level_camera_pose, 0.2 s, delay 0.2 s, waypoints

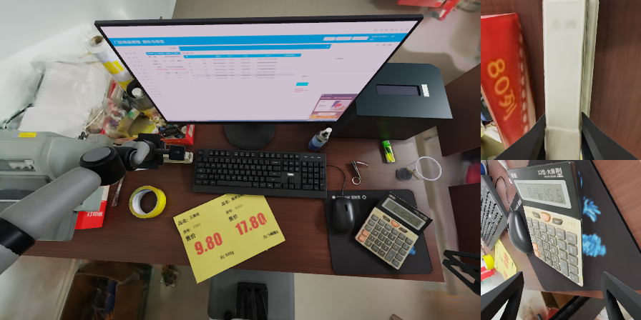R 522 558 -116, -56 69 45, 53 72 -44, 70. L -279 597 189, 2 98 20, -7 20 -98, 26. Camera 650, -3 96 27, 100 3 0
R631640221444569545553572456070 L430649297502598520493520402026

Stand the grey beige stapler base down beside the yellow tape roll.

R630639221444569545553572456070 L428638295502598520493520402000
